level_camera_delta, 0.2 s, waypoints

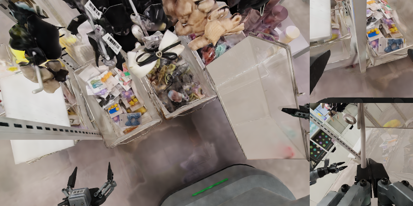R 334 422 78, -97 10 20, 22 67 71, 3. L -189 562 -77, -13 57 81, 99 2 14, 101. Camera 950, 1 98 21, 100 -1 0

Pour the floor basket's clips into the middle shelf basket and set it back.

R521504487513491483497
